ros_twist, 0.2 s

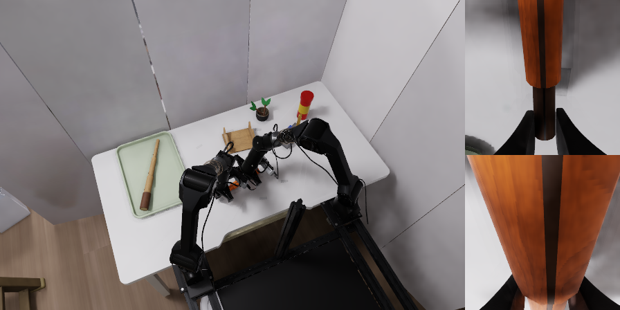R 273 0 17, -10 44 -89, -97 -23 -1, 27. L 242 120 39, -7 22 -97, -97 -25 1, 13. Camera -333 279 1292, 49 -20 -85, -38 -92 -1

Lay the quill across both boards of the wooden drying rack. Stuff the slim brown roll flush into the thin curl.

right_twist: {linear: {x: 0.000, y: 0.000, z: 0.000}, angular: {x: 0.00, y: 0.00, z: 0.00}}
right_gripper: {position: 0.017}
left_twist: {linear: {x: 0.000, y: 0.001, z: -0.008}, angular: {x: -0.34, y: -0.10, z: -0.01}}
left_gripper: {position: 0.000}
